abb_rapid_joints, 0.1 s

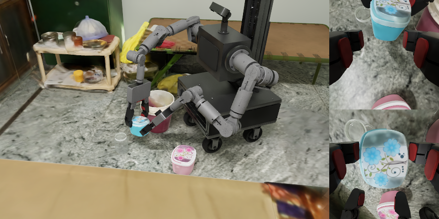R joints -11 105 143 21 -64 60 96, 548 -93 211, 13 5 -99, -86 -49 -14, 102. L joints -111 -83 148 -110 -18 75 -9, 498 27 230, 34 -53 -77, -85 -52 -2, 106. Camera 911 1474 1402, -28 -78 -56, -94 34 0
T_ROB_R: MoveAbsJ [-11.0,105.3,143.4,21.5,-64.1,60.2,95.8], vmax, fine, tool0;
T_ROB_R: g_MoveTo 102.0;
T_ROB_L: MoveAbsJ [-110.8,-82.9,147.9,-110.3,-17.6,75.2,-8.7], vmax, fine, tool0;
T_ROB_L: g_MoveTo 106.0;

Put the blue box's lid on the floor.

T_ROB_R: g_MoveTo 85.0;
T_ROB_L: MoveAbsJ [-110.9,-83.9,148.4,-109.7,-17.0,74.6,-4.1], vmax, fine, tool0;
T_ROB_L: g_MoveTo 105.7;
